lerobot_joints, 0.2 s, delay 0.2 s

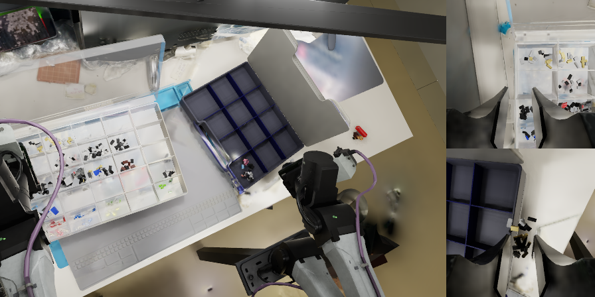R joints -14 44 25 -34 25 52, 192 -325 82, 43 -54 -72, -90 -35 -27, 28. L joints 3 90 55 -7 5 5, 411 238 109, 74 -5 -67, -7 -100 -1, 28. Camera 209 135 936, 10 -35 -93, -39 -88 28
{"right_j1.pos": -13.7, "right_j2.pos": 44.3, "right_j3.pos": 25.0, "right_j4.pos": -33.7, "right_j5.pos": 25.1, "right_j6.pos": 52.5, "right_grip.pos": 33, "left_j1.pos": 2.7, "left_j2.pos": 89.8, "left_j3.pos": 54.5, "left_j4.pos": -6.8, "left_j5.pos": 4.8, "left_j6.pos": 5.1, "left_grip.pos": 32}

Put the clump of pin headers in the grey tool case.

{"right_j1.pos": 2.1, "right_j2.pos": 63.4, "right_j3.pos": 39.7, "right_j4.pos": -46.8, "right_j5.pos": 35.3, "right_j6.pos": 75.8, "right_grip.pos": 0, "left_j1.pos": 2.7, "left_j2.pos": 89.8, "left_j3.pos": 54.5, "left_j4.pos": -6.8, "left_j5.pos": 4.8, "left_j6.pos": 5.1, "left_grip.pos": 33}
